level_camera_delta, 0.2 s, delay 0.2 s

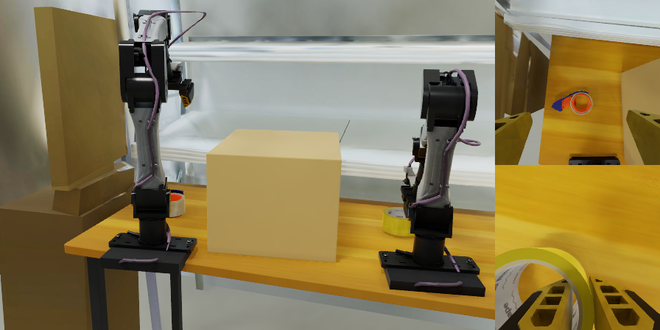R 456 423 1158, 4 90 44, 100 -2 -5, 16. L -223 137 1300, 7 87 49, 99 1 -16, 94. Camera 461, 0 24 97, 100 -1 0

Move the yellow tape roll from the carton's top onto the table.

R500499506502498502495
